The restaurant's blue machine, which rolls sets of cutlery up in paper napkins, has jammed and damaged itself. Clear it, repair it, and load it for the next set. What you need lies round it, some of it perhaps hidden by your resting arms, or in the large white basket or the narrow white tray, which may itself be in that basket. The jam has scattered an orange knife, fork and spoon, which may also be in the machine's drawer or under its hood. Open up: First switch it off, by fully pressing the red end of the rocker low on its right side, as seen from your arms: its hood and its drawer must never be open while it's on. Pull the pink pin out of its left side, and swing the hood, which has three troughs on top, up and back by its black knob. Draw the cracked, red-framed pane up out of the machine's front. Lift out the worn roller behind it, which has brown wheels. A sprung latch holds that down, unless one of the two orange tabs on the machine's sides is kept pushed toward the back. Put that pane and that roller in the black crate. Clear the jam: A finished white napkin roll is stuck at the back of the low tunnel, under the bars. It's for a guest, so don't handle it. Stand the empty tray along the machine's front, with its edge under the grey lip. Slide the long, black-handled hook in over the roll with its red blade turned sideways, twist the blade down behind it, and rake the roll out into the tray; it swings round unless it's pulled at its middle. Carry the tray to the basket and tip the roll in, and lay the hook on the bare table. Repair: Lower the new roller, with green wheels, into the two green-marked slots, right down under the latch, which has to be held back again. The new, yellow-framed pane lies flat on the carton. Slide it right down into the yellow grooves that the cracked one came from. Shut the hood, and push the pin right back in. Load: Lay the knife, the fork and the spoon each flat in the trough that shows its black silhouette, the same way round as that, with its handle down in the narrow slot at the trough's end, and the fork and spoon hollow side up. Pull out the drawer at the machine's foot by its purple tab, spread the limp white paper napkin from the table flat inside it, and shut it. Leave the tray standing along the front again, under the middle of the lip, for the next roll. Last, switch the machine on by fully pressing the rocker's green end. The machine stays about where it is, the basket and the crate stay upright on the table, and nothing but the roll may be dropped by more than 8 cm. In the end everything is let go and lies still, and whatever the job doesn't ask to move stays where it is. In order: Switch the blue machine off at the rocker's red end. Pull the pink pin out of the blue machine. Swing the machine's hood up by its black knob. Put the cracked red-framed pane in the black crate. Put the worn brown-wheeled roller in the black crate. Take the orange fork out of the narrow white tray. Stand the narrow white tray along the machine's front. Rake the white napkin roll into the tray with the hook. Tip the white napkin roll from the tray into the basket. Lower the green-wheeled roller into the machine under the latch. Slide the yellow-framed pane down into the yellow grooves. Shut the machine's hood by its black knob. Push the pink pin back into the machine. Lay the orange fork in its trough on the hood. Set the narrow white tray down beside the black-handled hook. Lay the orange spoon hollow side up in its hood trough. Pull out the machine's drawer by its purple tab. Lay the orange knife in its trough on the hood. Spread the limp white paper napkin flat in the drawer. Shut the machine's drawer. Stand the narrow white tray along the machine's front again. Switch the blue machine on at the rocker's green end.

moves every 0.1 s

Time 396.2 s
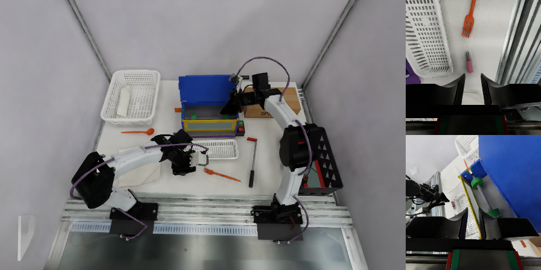C558 R518690401409538515532543584025 L479725341541591499503497400039

R514467510483516514500 L499495507502496502500
R514466512484517514505 L499495506502497502500
R514466511484516514505 L499495506502497501500
R513466510484517514500 L500496505
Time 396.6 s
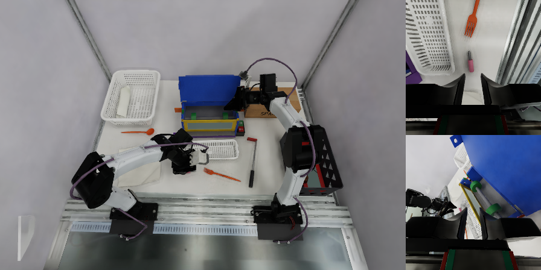C558 R523687404409533526541564565030 L479724342540592501506499400039

R514466511484517514500 L499498503
R515467512484518513500
R516468514484518512500
R517469515484519511500
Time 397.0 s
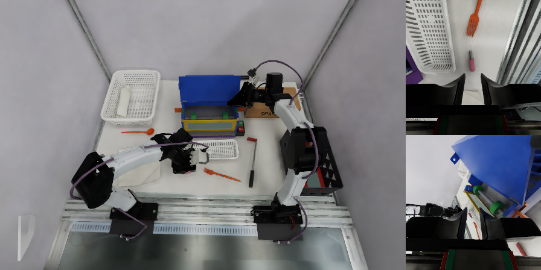C558 R527682407411529534542579545030 L478724343539592502507499400039

R517471515483520511500
R518472514483520511500
R518472515483521511500
R519472515484521511500
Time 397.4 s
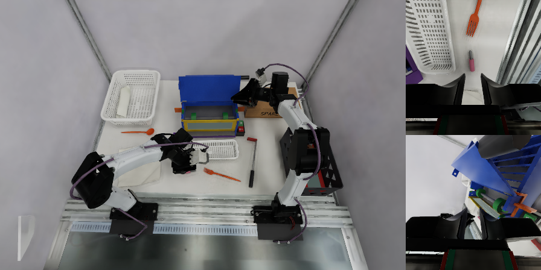C558 R531679410415529543541589520030 L478724343539592502507499400039

R519473515484521510500
R520473515484521510500
R520473516483521510500
R520472515483521510505
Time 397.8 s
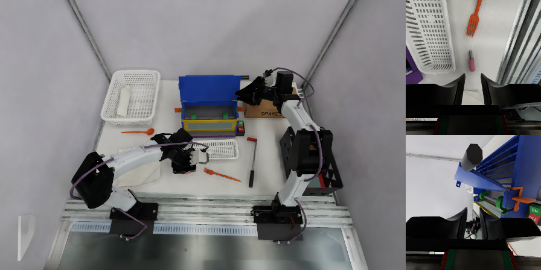C558 R536677414421532552535594496031 L478724343539592502507499400039

R521471515483521510505
R521468516484521510505
R523465518485522510500
R525464520485522510500
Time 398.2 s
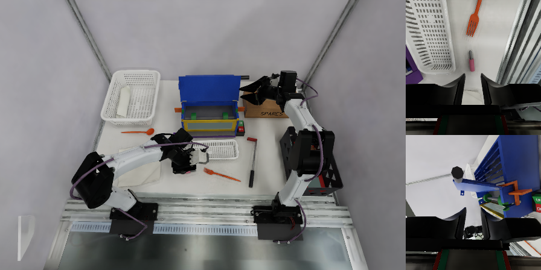C558 R541676417428537558524592471036 L478724343539592502507499400039

R527467521486522510500
R522471517490517508500
R520478516493514507511
R517484515495511505511
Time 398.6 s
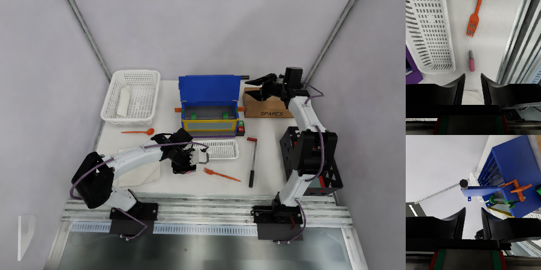C558 R546672420434540563514590458039 L478724343539592502507499400039

R517485517496510504508
R517486518498509504500
R516489518498509503500
R514493516498508503500
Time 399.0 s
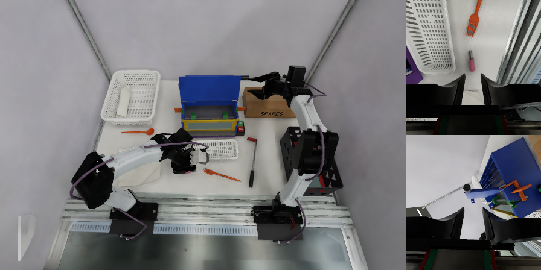C558 R549671423436541566507588452047 L478724343539592502507499400039

R514493516498507503500
R513491517499507502500
R513490516500507502500
R511489513501506501500
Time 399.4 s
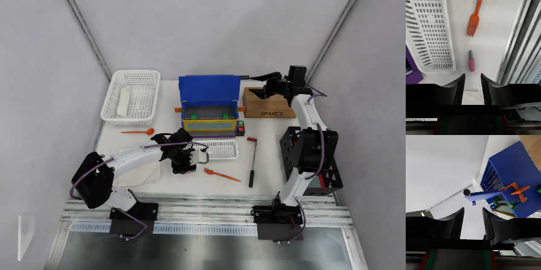C558 R551672424438542566504586450047 L478724343539592502507499400039

R509489511501504501500
R508489510502504501500
R507489510502503500500
R507490510502503500500
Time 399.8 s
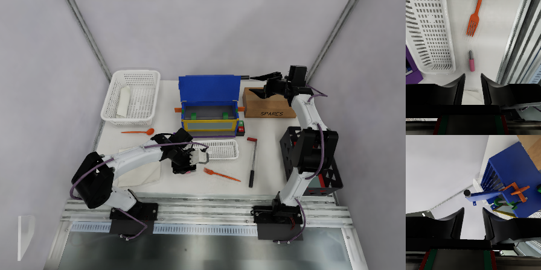C558 R551672425438542567503586449047 L478724343539592502507499400039

R507490510502503500500
R506491509502503500500
R504495505
R502498503
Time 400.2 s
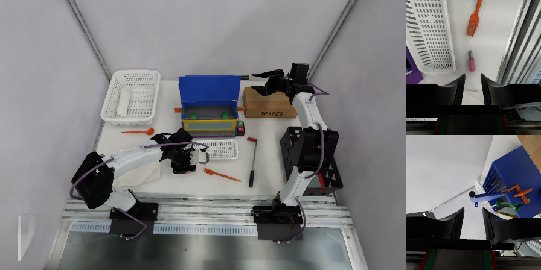C558 R553669427440541569502587450047 L478724343539592502507499400039

hold
hold
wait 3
R497501503 L499503503500495500500
R494503506 L499507506500489500500
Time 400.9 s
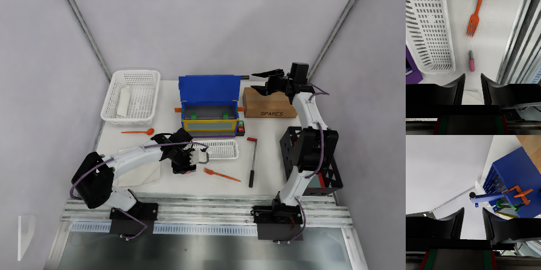C558 R553670428441541569502587450047 L479724343539592502508499400039

R490505510 L499507506500489500500
R485508514 L498508504500492501500
R483507515 L495516500500495502500
R480505515 L492523499500496503500
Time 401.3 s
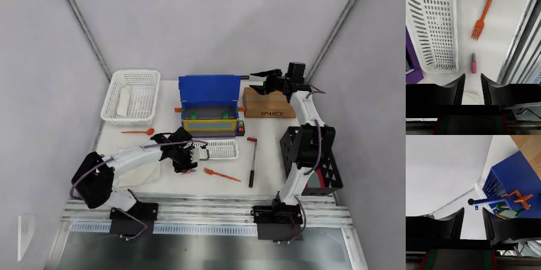C558 R552673432441542569501586448047 L480724344542591505514499401039

R480503514503499500500 L491529498499497504500
R483501513503499500500 L492529499500497504500
R486499510503499500500 L494525500500498504500
R490498507503499500500 L494524500500498504500
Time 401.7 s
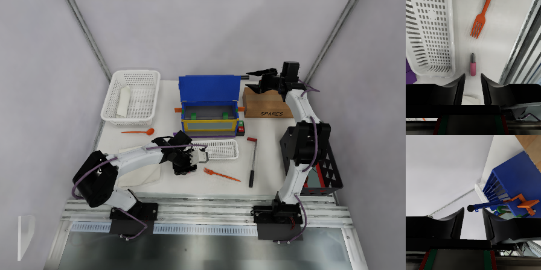C558 R549675435441542569501586448047 L479729344542591505515499401039

R491496503503499500500 L495522500500498504500
R492496501503499500500 L494522500500498504500
R492496501503499500500 L493520499499498504500
R492496500 L493519499499498504500
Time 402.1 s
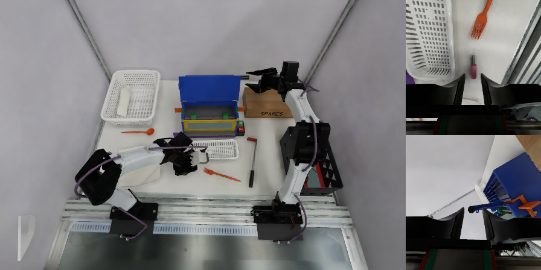C558 R549675436442542570501586449047 L480732344542591506515499401039

R492497500 L493520499499498504500
R492497499 L493521499499498504500
R495499499 L493520498499498504500
R498500499 L493517498499498504500
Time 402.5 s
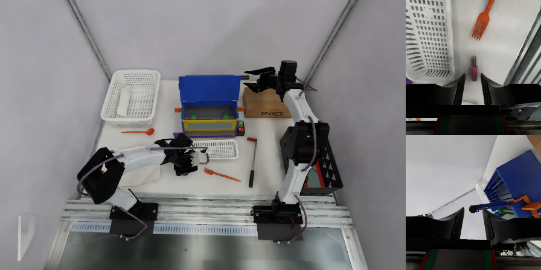C558 R546674436441540570502587451047 L480734345542590506515499401039

L493514497499498504500
R501501499 L492513497499498505500
R501502499 L491513496499498505500
R501502499 L491513496499498505500
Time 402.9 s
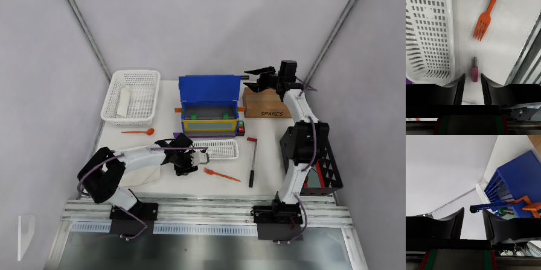C558 R546674436441540570501587451047 L480735345542591506516500401039

R501502499 L492512496499499504500
R501502499 L495507498499499503500
R501502499 L498503500
R501502499 L498503499
